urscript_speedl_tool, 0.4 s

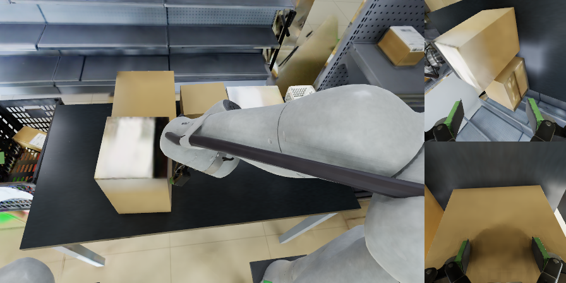R -63 721 362, -46 89 -3, 7 0 -100, 88. L -421 505 254, 63 67 39, -76 62 18, 88. Camera 862, 8 83 55, 99 -10 0

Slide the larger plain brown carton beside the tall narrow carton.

speedl(in_tool([-0.129, 0.021, 0.066, 0.09, 0.01, 0.18]), a=5) # right
rq_move(0) # right
speedl(in_tool([-0.002, -0.001, 0.001, -0.01, 0.01, 0.00]), a=5) # left
rq_move(0) # left
